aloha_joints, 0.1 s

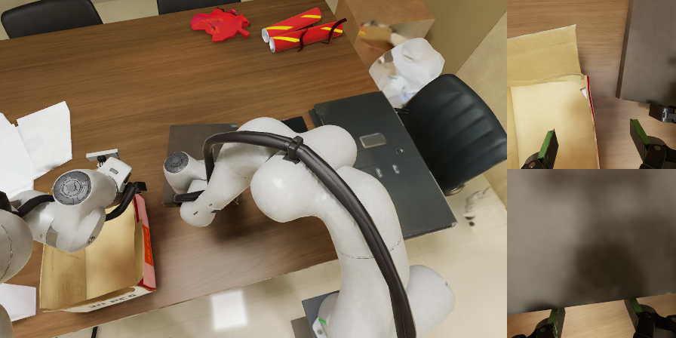R joints 16 46 20 -111 -31 151 71, 477 61 37, 0 -1 -100, -20 -98 1, 75. L joints -2 2 2 -153 34 177 -37, 497 256 222, 37 3 -93, 7 -100 -1, 88. Camera 53 -45 1070, 45 -11 -88, -24 -97 0
[-0.041, 0.035, 0.035, -2.673, 0.602, 3.081, -0.647, 1.00, 0.278, 0.806, 0.342, -1.930, -0.538, 2.644, 1.233, 0.86]

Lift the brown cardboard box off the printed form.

[-0.053, 0.069, 0.065, -2.667, 0.672, 3.115, -0.706, 0.86, 0.278, 0.806, 0.342, -1.930, -0.538, 2.644, 1.233, 0.86]
